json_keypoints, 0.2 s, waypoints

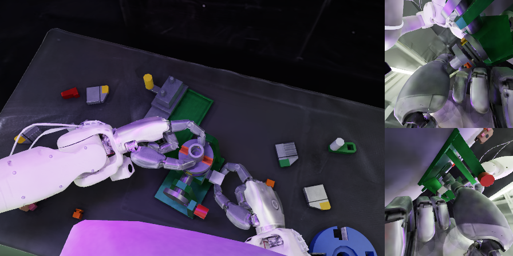R 378 -14 64, 29 84 -46, -94 34 3, 19, tips -41 -81 196, -41 -111 199, -21 -75 99, -2 -79 92, 15 -87 82. L 394 48 177, -19 -95 -26, 98 -20 0, 30, tips -46 78 197, -46 118 199, -20 75 102, 0 77 96, 19 83 84. Camera 187 3 796, 38 9 -92, 24 -97 0
{"right": {"points": [342.9, -114.5, 119.3, 395.9, -20.4, 63.6, 359.4, -7.2, 64.7], "thumb": [-41.5, -81.1, 196.2], "index": [-41.3, -110.5, 199.2], "middle": [-21.0, -75.3, 98.9], "ring": [-2.2, -78.8, 92.5], "little": [14.8, -87.0, 81.6]}, "left": {"points": [416.5, 161.1, 209.0, 417.9, 42.7, 177.4, 369.4, 52.5, 177.4], "thumb": [-46.3, 78.2, 197.2], "index": [-45.5, 117.7, 198.7], "middle": [-19.7, 74.7, 102.0], "ring": [0.4, 76.6, 95.6], "little": [18.7, 83.1, 84.4]}}

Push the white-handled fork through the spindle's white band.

{"right": {"points": [343.2, -111.0, 120.1, 386.9, -13.4, 64.6, 368.1, -6.7, 65.2], "thumb": [-41.5, -81.0, 196.2], "index": [-41.1, -110.1, 199.1], "little": [14.7, -87.1, 81.6]}, "left": {"points": [416.3, 161.1, 209.2, 403.4, 45.6, 177.4, 383.8, 49.5, 177.4], "index": [-45.4, 117.5, 198.6], "middle": [-19.8, 74.8, 101.9], "ring": [0.3, 76.7, 95.5]}}
